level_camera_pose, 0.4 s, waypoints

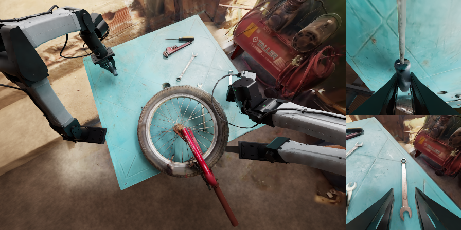R 267 571 272, 8 65 75, 100 -1 -10, 42. L -348 582 396, 7 97 -22, 85 5 52, 25. Camera 632, -4 97 24, 100 5 0
R567643318508565575600499490042 L413645349507597478585505552025

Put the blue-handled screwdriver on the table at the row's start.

R567643318508565575599499490041 L399641340499597476600502503000
